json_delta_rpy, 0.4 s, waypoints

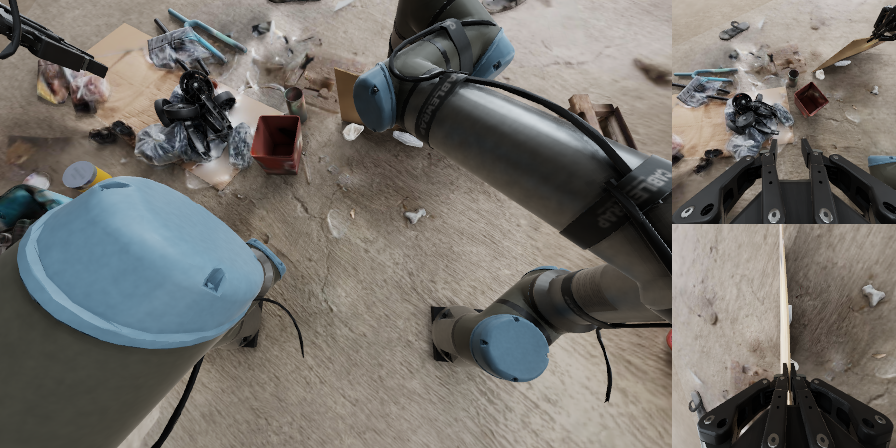R 572 -98 259, 29 -6 -95, -94 19 -30, 5. L 429 472 438, 35 -24 -91, -57 -82 0, 40. Camera 57 10 749, 31 5 -95, 6 -100 -3

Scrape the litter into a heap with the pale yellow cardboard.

{"right": {"position": {"x": -104.9, "y": 20.8, "z": 5.4}, "rotation": {"roll": 0.6, "pitch": 2.9, "yaw": 0.0}, "grip": 0.00}, "left": {"position": {"x": 0.1, "y": 0.0, "z": -0.1}, "rotation": {"roll": 0.0, "pitch": -0.1, "yaw": 0.0}, "grip": 0.46}}
